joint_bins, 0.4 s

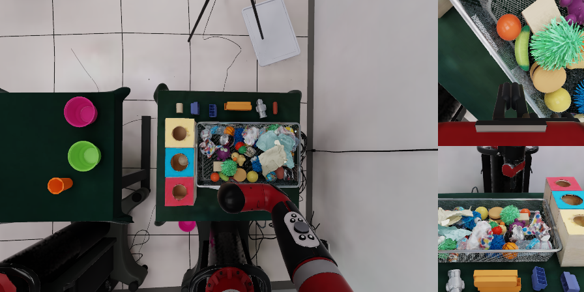R joints -26 -47 10 121 -21 23 47, 447 0 151, -7 0 -100, 81 -59 -6, 0. Camera 628 50 1036, 1 -2 -100, -2 -100 2

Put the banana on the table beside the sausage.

135 157 125 107 123 120 133 2
